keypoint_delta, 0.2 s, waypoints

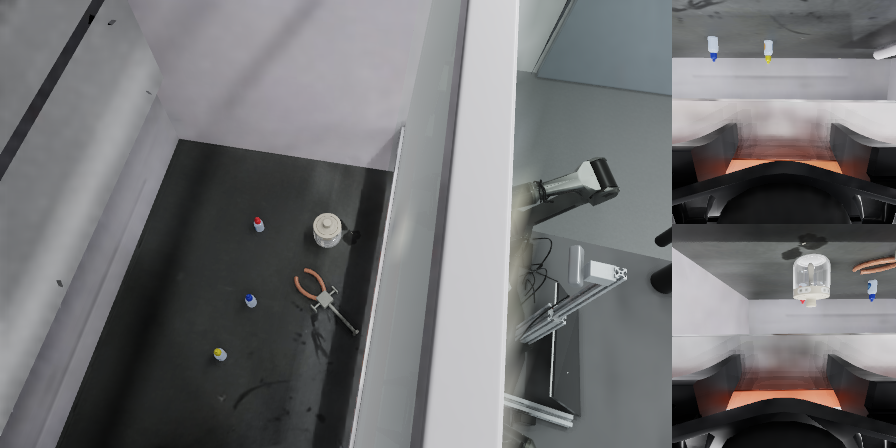R 188 1114 604, -95 25 16, -17 -1 -99, 86. L 89 1114 96, -95 22 21, -21 1 -98, 86. Camera 1295, 0 90 43, 100 0 0

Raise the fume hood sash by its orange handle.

R501461502498470506494471506 L501461497496470494491472495
